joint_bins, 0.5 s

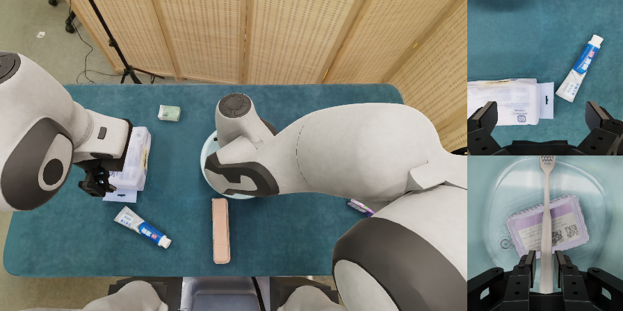R joints -1 16 27 -138 -15 152 77, 440 -21 63, 0 1 -100, -99 -10 0, 20. L joints -1 -41 -1 -155 0 113 46, 325 242 297, -1 1 -100, -100 4 1, 85. Camera 151 -29 839, 37 1 -93, 3 -100 0

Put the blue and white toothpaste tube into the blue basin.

128 128 129 129 127 127 129 90 128 128 128 128 128 128 128 255
